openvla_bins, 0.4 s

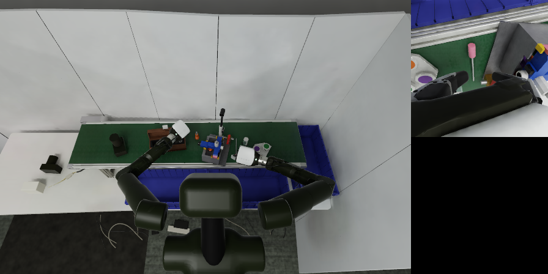R 189 110 1264, -15 1 99, -97 -17 -15, 34, tips -6 121 172, -8 173 177, -15 118 112, -34 121 109, -54 124 107. L -154 -3 1362, -22 22 95, 74 -59 31, 18, tips 5 133 165, 7 171 170, 20 125 109, 38 127 108, 58 129 106. Camera 1270, -2 -51 -86

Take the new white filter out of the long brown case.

128 128 128 128 128 128 99 128 128 128 128 128 128 128 128 128 128 128 128 128 128 128 127 133 139 128 127 128 62 128 128 128 128 128 128 128 128 128 128 128 128 128 128 128
